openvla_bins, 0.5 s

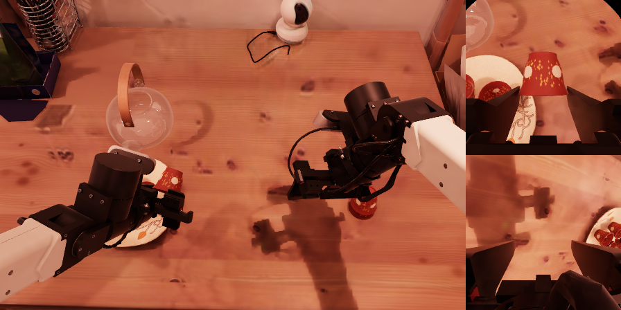R 128 67 726, -48 45 75, -85 -3 -52, 69. L -116 68 749, 34 -13 93, 92 24 -31, 51. Camera 769, -1 -58 -82

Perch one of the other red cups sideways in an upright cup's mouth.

177 130 151 157 174 125 203 80 110 153 95 89 106 110
